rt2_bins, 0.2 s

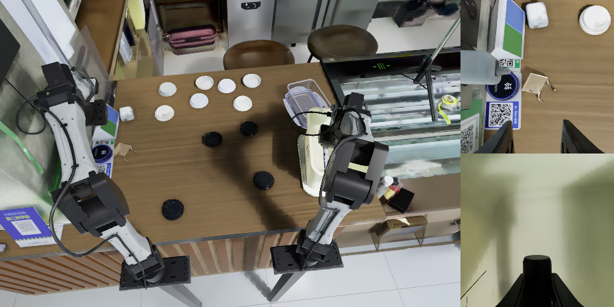R 355 -371 87, 35 2 -94, -25 -96 -12, 18. L 398 359 274, 54 9 -83, 6 -100 -7, 35. Camera -189 -4 902, 55 -3 -83, -9 -100 -3

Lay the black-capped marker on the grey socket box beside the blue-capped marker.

0 128 134 168 133 129 130 243 112 99 120 78 122 130 151
